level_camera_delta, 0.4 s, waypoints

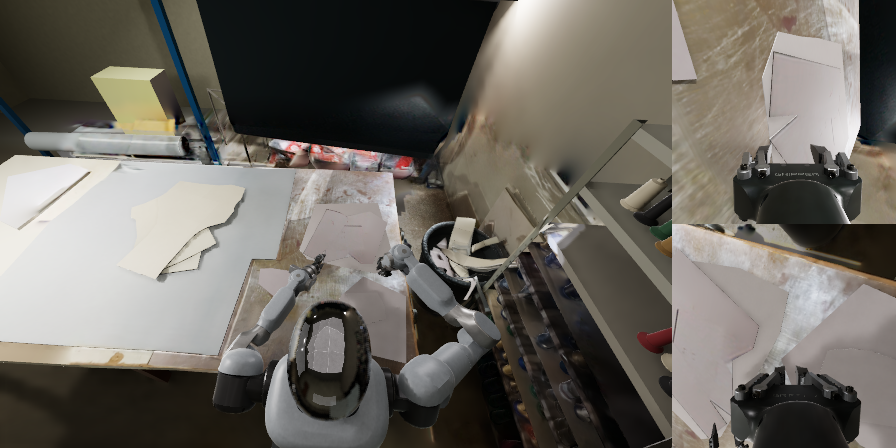R 240 1106 680, -11 94 33, 28 35 -89, 14. L -31 1216 817, 34 55 77, 22 -84 50, 56. Camera 1260, 2 75 66, 100 -3 0

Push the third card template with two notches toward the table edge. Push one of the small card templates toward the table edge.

R500500500500500500501 L491461476501500499501
